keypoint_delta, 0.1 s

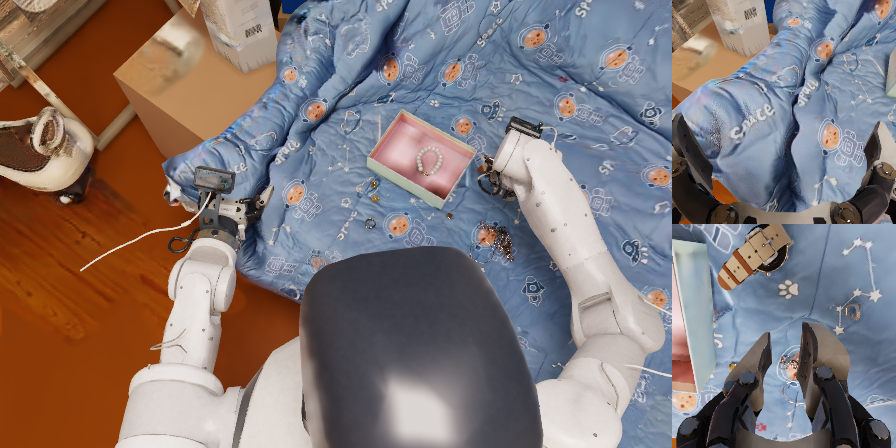R 361 1164 512, 11 97 24, 90 0 -43, 20. L -185 1044 472, 17 28 94, 98 0 -17, 126. Camera 1239, 0 94 34, 100 0 0

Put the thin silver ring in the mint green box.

R529506482495501502507500499
